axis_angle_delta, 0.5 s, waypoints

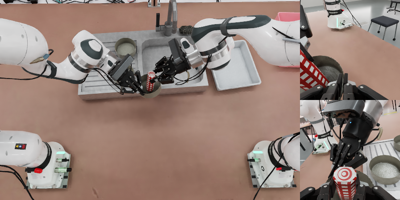R 320 30 237, -23 87 -43, 97 16 -21, 38. L 265 74 194, -48 -71 -52, -82 57 0, 7. Camera -99 33 1037, 36 1 -93, 0 -100 -1

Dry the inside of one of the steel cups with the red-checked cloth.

right position: 0.4 1.6 -0.7; rotation: -0.92 -0.31 0.25 1.5; gripper: 0.0
left position: 0.2 0.1 0.0; rotation: 0.83 -0.29 0.47 0.6; gripper: 0.0
